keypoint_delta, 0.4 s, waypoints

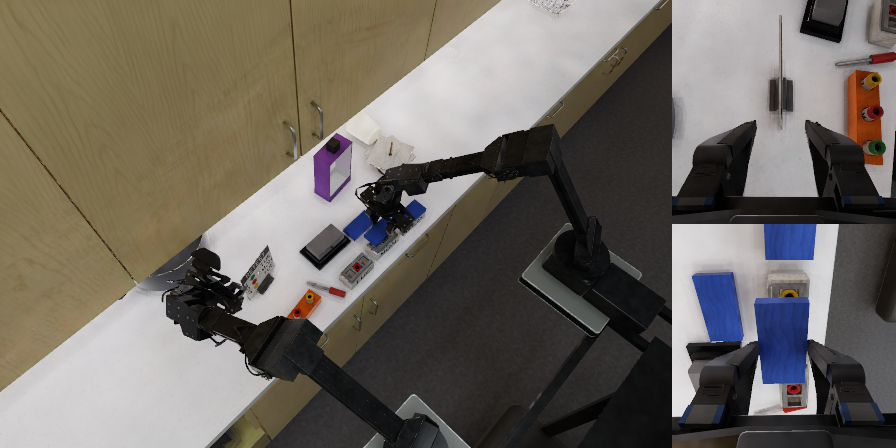R 138 1172 688, 2 100 -1, 72 -2 -69, 43. L -230 1135 507, 41 71 57, 85 -9 -51, 45. Camera 1264, 1 86 51, 100 -1 0

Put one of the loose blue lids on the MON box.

R501505487506499493491499506 L500499501505500496498501502
